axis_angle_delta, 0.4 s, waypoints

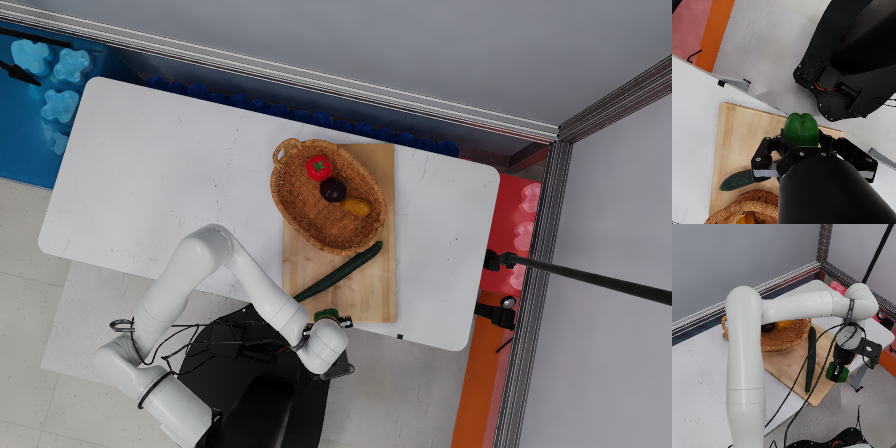R 358 -240 81, 0 0 -100, -79 61 0, 71. Camera 505 -156 1343, 8 6 -99, 62 -79 0

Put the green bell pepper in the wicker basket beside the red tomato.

position: 8.1 5.8 4.2; rotation: 0.04 -0.05 1.00 24.1; gripper: 3.1
